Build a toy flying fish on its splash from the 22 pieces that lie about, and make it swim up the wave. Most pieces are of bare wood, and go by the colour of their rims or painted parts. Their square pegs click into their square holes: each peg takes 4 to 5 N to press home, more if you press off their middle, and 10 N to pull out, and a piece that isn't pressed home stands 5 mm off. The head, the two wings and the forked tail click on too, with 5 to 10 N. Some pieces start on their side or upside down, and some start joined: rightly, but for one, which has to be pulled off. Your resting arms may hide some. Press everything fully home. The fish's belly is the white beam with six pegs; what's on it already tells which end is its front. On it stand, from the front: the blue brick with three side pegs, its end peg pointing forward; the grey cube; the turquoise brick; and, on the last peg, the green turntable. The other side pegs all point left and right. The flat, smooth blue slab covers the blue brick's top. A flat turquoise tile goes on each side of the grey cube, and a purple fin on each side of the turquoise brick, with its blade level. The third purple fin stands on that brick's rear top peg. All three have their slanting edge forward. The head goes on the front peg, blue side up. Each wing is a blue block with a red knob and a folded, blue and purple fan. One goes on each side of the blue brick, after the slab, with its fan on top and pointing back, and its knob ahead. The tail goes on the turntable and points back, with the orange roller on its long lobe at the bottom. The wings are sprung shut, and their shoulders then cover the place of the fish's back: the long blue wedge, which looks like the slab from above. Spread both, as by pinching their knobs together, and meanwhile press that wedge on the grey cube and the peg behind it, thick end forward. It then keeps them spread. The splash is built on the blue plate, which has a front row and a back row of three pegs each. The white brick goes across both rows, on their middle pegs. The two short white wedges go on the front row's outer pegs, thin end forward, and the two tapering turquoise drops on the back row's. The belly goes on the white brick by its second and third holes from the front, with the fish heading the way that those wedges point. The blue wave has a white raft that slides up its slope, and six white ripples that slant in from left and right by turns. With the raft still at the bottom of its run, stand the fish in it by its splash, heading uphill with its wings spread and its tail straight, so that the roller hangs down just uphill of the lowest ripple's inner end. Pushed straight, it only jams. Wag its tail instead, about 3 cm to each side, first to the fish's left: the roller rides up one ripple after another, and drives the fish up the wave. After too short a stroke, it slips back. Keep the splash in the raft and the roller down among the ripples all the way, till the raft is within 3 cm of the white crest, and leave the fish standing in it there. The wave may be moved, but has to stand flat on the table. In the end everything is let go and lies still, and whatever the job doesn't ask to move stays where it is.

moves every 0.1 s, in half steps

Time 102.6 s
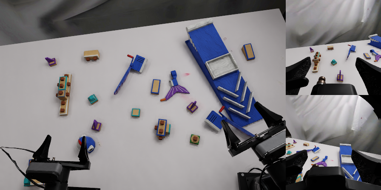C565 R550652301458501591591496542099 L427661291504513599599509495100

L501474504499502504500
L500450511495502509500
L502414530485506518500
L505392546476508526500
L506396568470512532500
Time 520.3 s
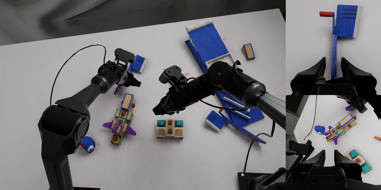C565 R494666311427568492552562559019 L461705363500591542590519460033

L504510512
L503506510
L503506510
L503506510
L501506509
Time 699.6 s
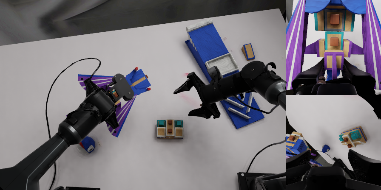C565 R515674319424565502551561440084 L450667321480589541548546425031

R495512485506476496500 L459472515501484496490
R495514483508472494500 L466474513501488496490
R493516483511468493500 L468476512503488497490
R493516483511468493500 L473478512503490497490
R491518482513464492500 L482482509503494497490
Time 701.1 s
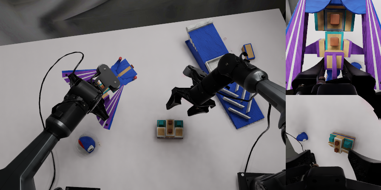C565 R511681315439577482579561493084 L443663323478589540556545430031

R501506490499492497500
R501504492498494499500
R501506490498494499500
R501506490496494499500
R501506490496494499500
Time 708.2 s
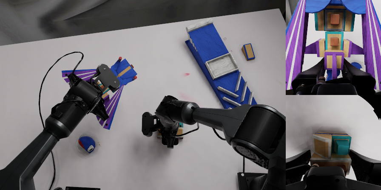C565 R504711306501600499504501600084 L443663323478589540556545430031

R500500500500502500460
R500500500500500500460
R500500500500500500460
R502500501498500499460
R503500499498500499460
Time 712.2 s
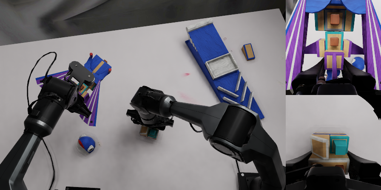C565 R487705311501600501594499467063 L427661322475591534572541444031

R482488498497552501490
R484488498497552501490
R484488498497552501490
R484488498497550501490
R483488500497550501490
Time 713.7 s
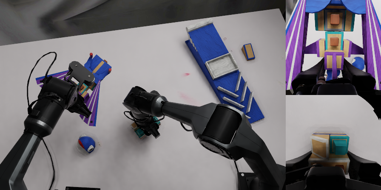C565 R482708312503600500558498418063 L427661322475591534572541444031

R496492501
R494490500
R494490500
R496490501
R496490501
R494490500
R494490500
R496490501
R496490501
R494490500
R494494500501504504490
R494500498502504507490
R494502498502504507490
R494500498500504506490
R492492497500502506490
R494490498
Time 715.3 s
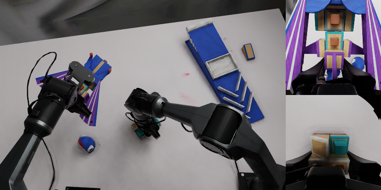C565 R482710312501600501557500418063 L427661322475591534572541444031

R494490498
R496490499
R496490499
R497490497
R497490497
R497490497
R497490497
R497490497
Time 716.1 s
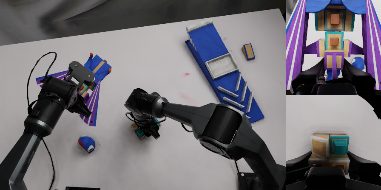C565 R482710312501600501557500418063 L427661322475591534572541444031

R499490497
R498490499
R497492501
R497494501
R497494503
R499492504
R499492504
R497492503
R497494503
R497494503
R497494503
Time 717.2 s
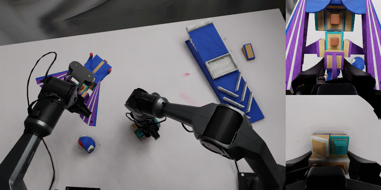C565 R482710311500600500556500417063 L427661322475591534572541444031

R499494504502500501518
R499492504502500501518
R497492501502500501514
R497494501
R497496501
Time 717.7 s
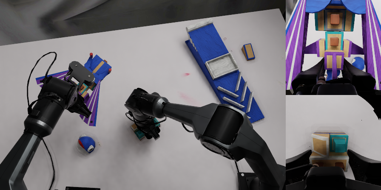C565 R482709311500600500556500417079 L427661322475591534572541444031

R499498504
R501484503
R501470503
R501456503
R504450501
R504448499 L510506491501492496490
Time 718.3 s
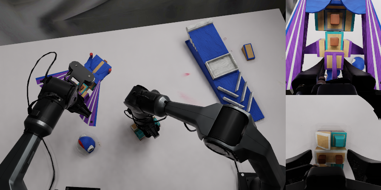C565 R481703312498600501556502417079 L427661322475591534572541444031

R504448499 L519512481501484490490
R528456510501496496500 L540520470502472482490
R551462518503494497500 L556522462502466475490
R572470525503490497500 L559520464502466475490
R587474535506488496500 L554518468501470479490
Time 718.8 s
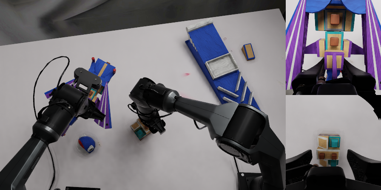C565 R488695313498600502558503419079 L436666316480593531586532460031

R588476539508486496500 L548514472500472481490
R565482531507488498500 L533510480500480487490
R563482533507488498500 L534510482500480489490
R569480533507488498500 L538512482498480489490
R580476537507486498500 L546516478498476487490
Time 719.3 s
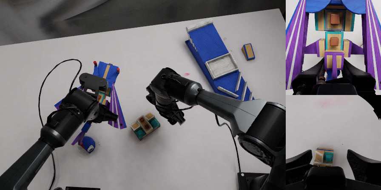C565 R502690319498600505564505423079 L445668312485595529594522474031

R563482531507488498500 L534516482497482490490
R563482531507488498500 L534520482495480490490
R570480531507488498500 L540522482495478490490
R579476534507486498500 L547524481493476489490
R564482529504488499500 L537520485494482492490
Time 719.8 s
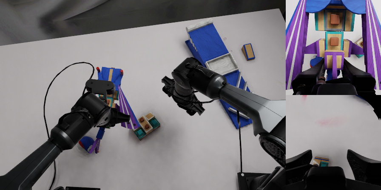C565 R514685324497600508568508427079 L453670308489596526598515488031

R564482529507488498500 L537518485494482492490
R570480531507486498500 L544518484496480492490
R579476534507486498500 L551520482494476492490
R562482528504488499500 L539516486496482492490
R563482526504488499500 L539514486496480492490
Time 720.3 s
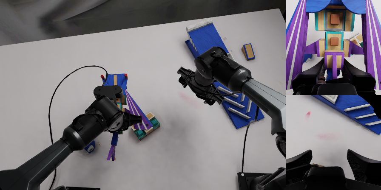C565 R529680331495599513574512434079 L462674304492597521600507504031

R567480526504488499500 L543514486496478494490
R577476527504488499500 L549518481494476494490
R560482521503490499500 L537514485494482494490
R553486517503490499500 L545518480494476494490
R550486515501490498500 L559522476492470493490
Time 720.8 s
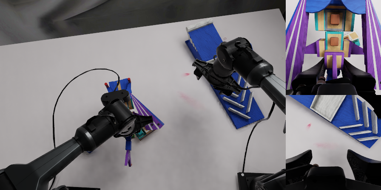C565 R541676336494598516578515439079 L472677300495598517598502521031

R539488509500492500500 L552520480493474495490
R524492504 L557522478491472495490
R510494501 L559522476491470497490
R504496499 L549520481492474497490
R504496499 L545518482492476499490
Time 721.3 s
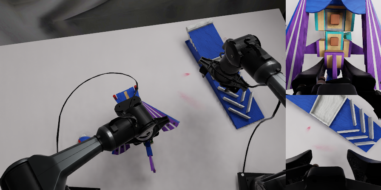C565 R544675337493598517579516441079 L484681295497599512591498541031

R504496499 L539518486492478499490
R504496499 L536516487493480502490
R502496501 L527514488493484502490
R501496503 L520512490494488504490
L511510493494492504490
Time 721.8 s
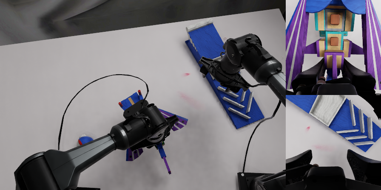C565 R545675337493598516579515441079 L492683293498600509585497552031

L508510494496494505490
L506510494496494505490
L508510494496494505490
L511508493494494504490
L511508493494494504490
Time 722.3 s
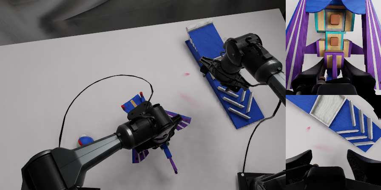C565 R545675337493598516579515441079 L496684293499600507582497558031

L502508494495498507490
L496508494495500507490
L491506495495502507490
L489504496497502508490
L489504496497502508490
L489504496497502508490
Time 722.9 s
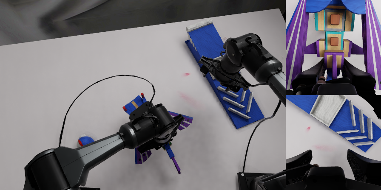C565 R545675337493598516579515441079 L497685293499600507580497559031

L489504496497504508490
L489504496497504508490
L489504496497504508490
L489504496497504508490
L489504496497504508490
L491504497497502508490
L492504499498502506490
L496502501
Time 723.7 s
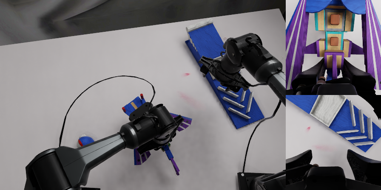C565 R545675337493598516579515441079 L496685292497600505581499559031

hold
hold
hold
hold
hold
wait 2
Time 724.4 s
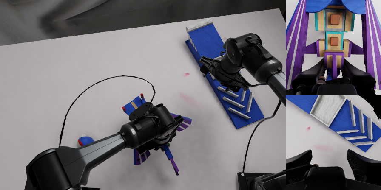C565 R545675337493598516579515441079 L496685292496600505581500559031

hold
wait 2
R487504495500494506520
R473508493500488513520
R453516488500480523510
R440522483500474530500
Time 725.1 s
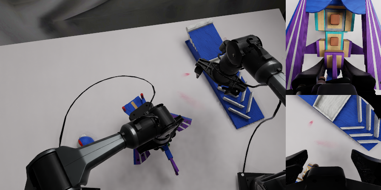C565 R541676336487598514582519445099 L496685292496600505581500559031

R431522484502470537500
R429520486503468539500
R429520486503468539500
R429524486502470537500
R429526486500470536500
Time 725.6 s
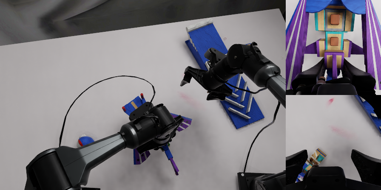C565 R526680332456590507583544466099 L496685292496600505581500559031

R429526484500470536500
R431524484502470537500
R438522484501472534500
R455518490501482526500
R463516489501484522500
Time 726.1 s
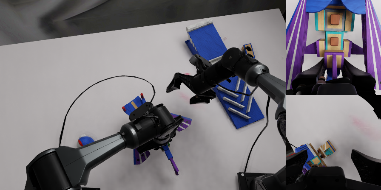C565 R513683329436577497576563482099 L496685292496600505581500559031

R467514491500486519500
R470514489498486516500
R473512486497488514500
R476508485498490512500
R483506488497492508500
